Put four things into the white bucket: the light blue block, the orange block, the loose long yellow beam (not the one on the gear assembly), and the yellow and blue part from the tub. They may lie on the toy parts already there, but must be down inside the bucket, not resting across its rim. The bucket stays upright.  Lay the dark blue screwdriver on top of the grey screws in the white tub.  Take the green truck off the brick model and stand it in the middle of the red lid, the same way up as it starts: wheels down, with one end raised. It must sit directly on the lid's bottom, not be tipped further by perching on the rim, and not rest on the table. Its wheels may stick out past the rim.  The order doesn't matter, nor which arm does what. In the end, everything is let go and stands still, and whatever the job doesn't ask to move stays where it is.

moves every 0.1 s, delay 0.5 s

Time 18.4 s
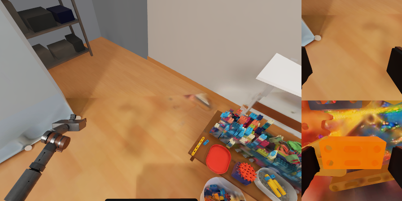C549 R612791266501600500599499510072e615648231 L385694377498567574600501502072e382649245 E500548

R501448497500500500462
R500446502501499500482
R498447505
R495452515500506500500
R493458522500513500500
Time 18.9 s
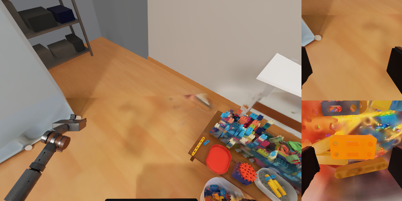C549 R612782267501600500600499510062e617646222 L385694377498567574600501502072e382649245 E500548

R488463534501516500500
R486467539501518500500
R484468545501519501500
R484468545501518501500
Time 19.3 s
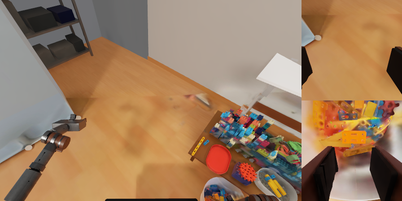C549 R611759269501600499600499508034e619641208 L385694377498567574600501502072e382649245 E500548

R484468546502518500500
R483468546501519500500
R485472540501516501500
R487476535502513501500
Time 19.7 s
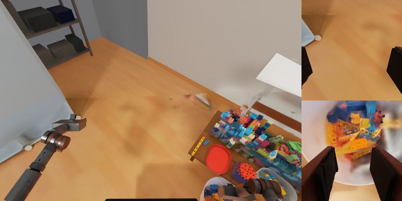C549 R607744282501600499599499484034e611643211 L385694377498567574600501502072e382649245 E500548

R493487519501507500500
R498497506
hold
hold
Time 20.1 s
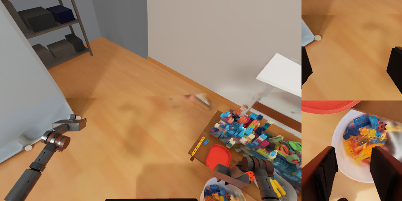C549 R600731300500600499591500458034e600647223 L385694377498567574600501502072e382649245 E500548

R495501506500501501500e501501506
R485504522500502503500e504503521
R474506542501502504500e506504540
R467506557501503504500e509503556
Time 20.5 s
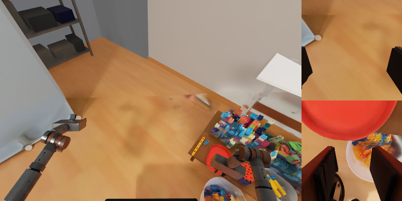C549 R598726307500600501587501450034e595648229 L385694377498567574600501502072e382649245 E500548

R467503565500505502500e511499567
R475498567500506500500e511493572
R485495564500506498500e511488569
R495493556500506496500e511485561
R501492544501505496500e509485547
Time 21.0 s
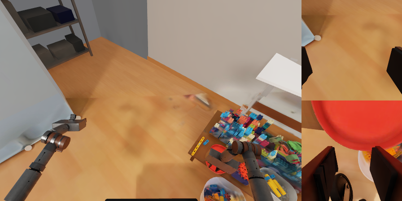C549 R590728318496600500585504447034e597649241 L385694377498567574600501502072e382649245 E500548

R503493527501504497500e505490528
R502497511e502496511
R501499502
hold
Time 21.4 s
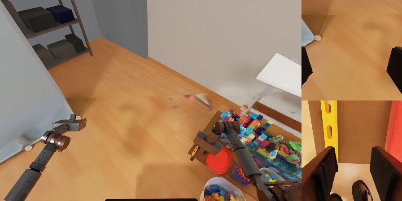C549 R580729340496600500580503440034e601647266 L385694377498567574600501502072e382649245 E500548

hold
hold
hold
R498506500
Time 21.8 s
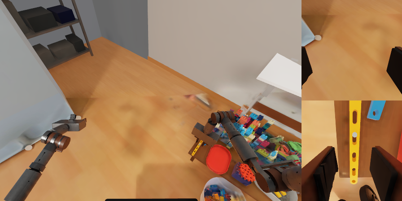C549 R581726353500600501576501436034e603643279 L385694377498567574600501502072e382649245 E500548

R496511499
R497512498
R497512499
R498513499
R499513500
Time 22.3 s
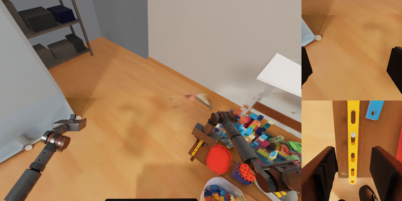C549 R581727353500600501576501435034e603643279 L385694377498567574600501502072e382649245 E500548

R500513500
R500513500
R499507500500500500466
R499502500500500500466
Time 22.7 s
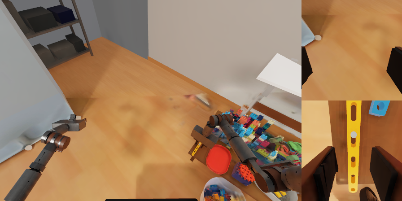C549 R580732352500600501576501435034e602642279 L385694377498567574600501502072e382649245 E500548

R500500500500500500486
R500500500500500500486
R500500500500500500486
R501484499
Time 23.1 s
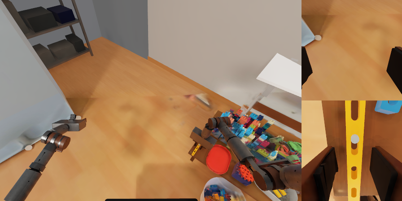C549 R580737352500600501576500435024e601642280 L385694377498567574600501502072e382649245 E500548

R501468498
R506465484500507500490
R511466470500515500490
R516470459500518500490
R516470458501518500490
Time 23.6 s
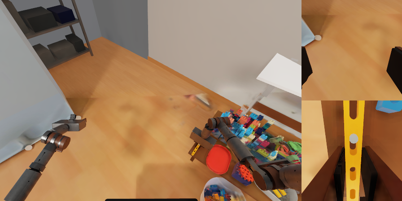C549 R580736351500600500576500435015e601642279 L385694377498567574600501502072e382649245 E500548

R514476462500515500490
R512480467500513500490
R506489482500507500490
R502498495
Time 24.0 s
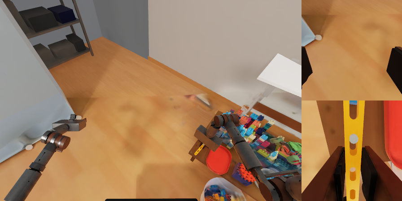C548 R582717346500600500565500424015e603642272 L384690381499567574600501501072e380645249 E500548

hold
hold
hold
R502505494500501500490e502501493
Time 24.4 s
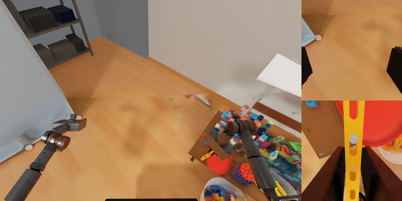C549 R588712330500600501549500413015e607649256 L385694377498567574600501502072e382649245 E500548

R507516477500505499490e509502476
R514529455500509499490e518501454
R518536435500511499490e524497436
R520535422499513499490e527491427
R519529418498513500490e527484427
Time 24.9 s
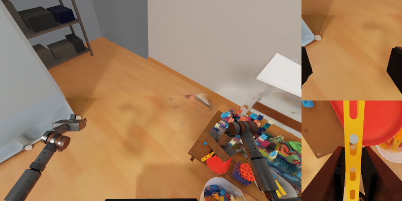C549 R589711328500600501548501412015e608649252 L385694377498567574600501502072e382649245 E500548

R516522422498512501490e525479434
R511514436499510501490e520479447
R507507458499506500490e512485467
R503502482e505494487
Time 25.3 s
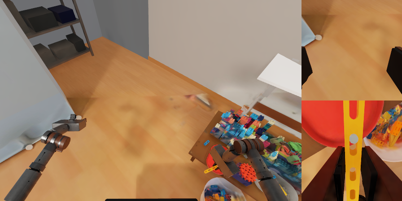C548 R592717316501600502536502407015e612645240 L384690381499567574600501501072e380645249 E500548

R501500496
hold
hold
hold
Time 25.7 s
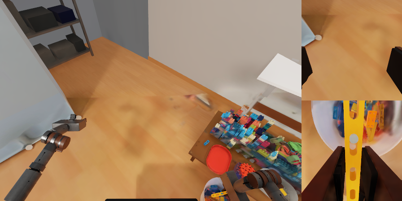C548 R599727283500600500517500401015e622638213 L384690381499567574600501501072e380645249 E500548

R500503501e500501502
R501512503e498502505
R502523506500500501490e496504508
R504532507e495506512
R506540507500500501490e494507515
R506545506500500502490e492508517
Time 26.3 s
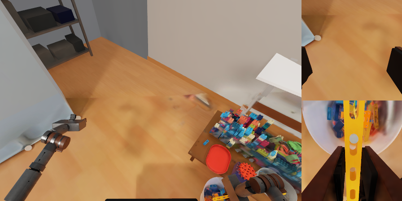C549 R600731278500600500517500401015e625640208 L385694377498567574600501502072e382649245 E500548

R507548503e491508520
R508550501e491508521
R507549498e490508523
R507546494e490507522
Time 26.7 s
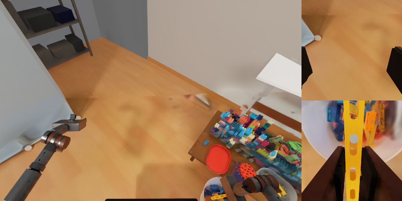C549 R602742281499600501517501401015e624642211 L385694377498567574600501502072e382649245 E500548

R507541491499501499490e491506521
R506536490e492505520
R505530490500500499490e493504517
R503523489e494503513
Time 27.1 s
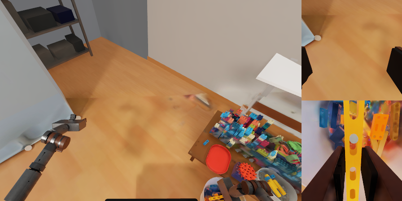C549 R605760282498600501517501402015e621645218 L385694377498567574600501502072e382649245 E500548

R502516491500500499490e495502510
R501509495e497501507
R500503498e499501504
hold
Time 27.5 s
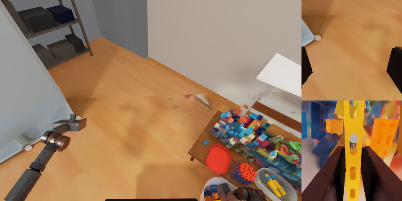C549 R609780278499600501517501401015e617647228 L385694377498567574600501502072e382649245 E500548

hold
hold
hold
R500500500499499500519
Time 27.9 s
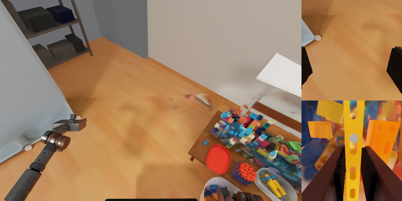C549 R609786275500600501516501401015e615648231 L385694377498567574600501502072e382649245 E500548

R500500500499499500519
R500500501500500500513
hold
hold
hold
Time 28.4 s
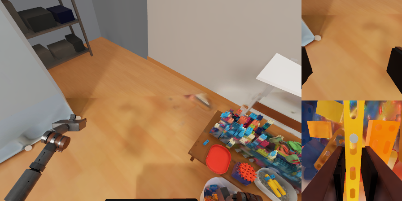C549 R609786275500600500517500401018e615648231 L385694377498567574600501502072e382649245 E500548

R500485500
R500469500
R502456498
R502448498
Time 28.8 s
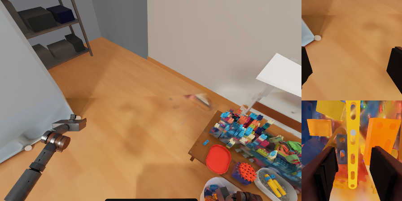C549 R609786275500600500517500401033e615648230 L385694377498567574600501502072e382649245 E500548

R501446498
R501446499
R501447504
R500447509
R498450517501495499500
